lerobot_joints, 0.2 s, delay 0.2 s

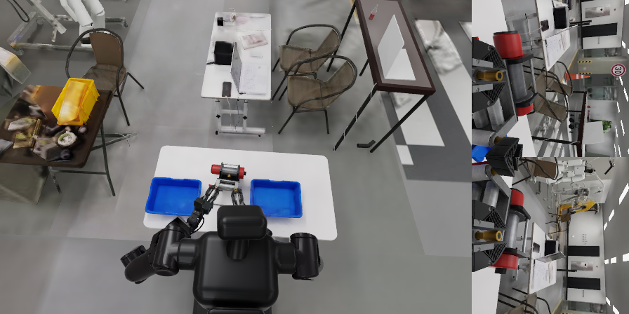R joints -10 -22 69 -83 -19 -22 -49, 417 8 224, 97 20 -12, 20 -98 -1, 15. L joints 8 41 -39 -98 26 -15 14, 431 125 222, 89 -40 -23, -41 -91 -1, 15. Camera -139 14 1605, 49 0 -87, 4 -100 2
{"right_j1.pos": -10.0, "right_j2.pos": -22.2, "right_j3.pos": 69.0, "right_j4.pos": -83.2, "right_j5.pos": -18.7, "right_j6.pos": -22.4, "right_j7.pos": -49.4, "right_grip.pos": 14, "left_j1.pos": 7.7, "left_j2.pos": 41.0, "left_j3.pos": -39.0, "left_j4.pos": -98.2, "left_j5.pos": 26.2, "left_j6.pos": -15.3, "left_j7.pos": 14.5, "left_grip.pos": 14}

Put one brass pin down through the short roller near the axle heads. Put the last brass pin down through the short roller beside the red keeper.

{"right_j1.pos": -10.0, "right_j2.pos": -21.3, "right_j3.pos": 69.0, "right_j4.pos": -80.8, "right_j5.pos": -18.2, "right_j6.pos": -24.4, "right_j7.pos": -49.2, "right_grip.pos": 0, "left_j1.pos": 7.4, "left_j2.pos": 40.3, "left_j3.pos": -39.2, "left_j4.pos": -96.7, "left_j5.pos": 26.0, "left_j6.pos": -16.0, "left_j7.pos": 14.1, "left_grip.pos": 0}
